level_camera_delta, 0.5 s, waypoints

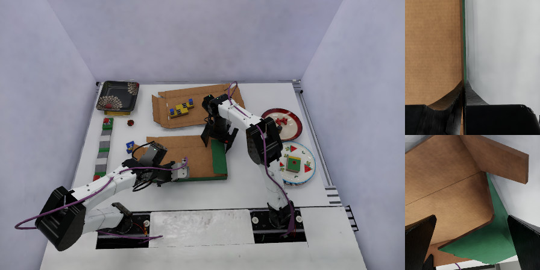R 70 907 480, 5 99 -11, 92 -9 -39, 92. L -115 908 324, 63 77 10, 5 10 -99, 2. Camera 953, 0 86 51, 100 -1 0

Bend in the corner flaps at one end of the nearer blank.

R533488516508500518499 L500500500500500500498
